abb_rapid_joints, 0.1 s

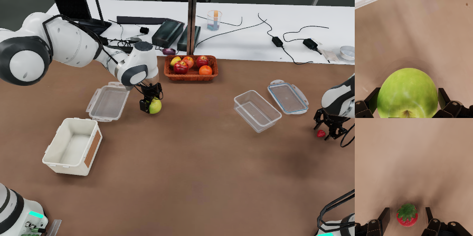R joints -9 18 -2 -143 0 161 52, 456 -625 18, 0 0 -100, -89 -46 0, 60. L joints -26 41 -10 -99 15 143 -109, 559 159 28, 7 -1 -100, 91 -42 7, 88. Camera -186 -20 863, 63 5 -78, 7 -100 0
T_ROB_R: MoveAbsJ [-9.1,17.9,-1.8,-143.4,0.3,161.3,51.9], vmax, fine, tool0;
T_ROB_R: g_MoveTo 60.2;
T_ROB_L: MoveAbsJ [-25.9,40.8,-10.5,-99.0,15.5,142.5,-109.4], vmax, fine, tool0;
T_ROB_L: g_MoveTo 88.4;

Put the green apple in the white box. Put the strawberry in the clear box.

T_ROB_R: MoveAbsJ [-9.1,17.9,-1.8,-143.3,0.4,161.1,51.9], vmax, fine, tool0;
T_ROB_R: g_MoveTo 55.6;
T_ROB_L: g_MoveTo 84.5;
